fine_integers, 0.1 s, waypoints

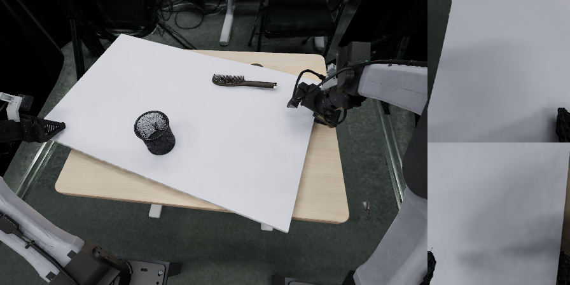R 472 -194 19, 35 28 -90, -25 -89 -38, 92. L 377 578 4, 66 -37 -66, -26 -93 26, 94. Camera 57 0 563, 47 10 -88, 11 -99 -5
47181,-19404,1894,-27260,4486,-4295,9200,37702,57812,406,25760,-2077,10646,9400

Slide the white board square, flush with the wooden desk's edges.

47444,-18204,1937,-26999,4219,-4202,9164,37841,56453,1886,25206,-1918,10818,9400
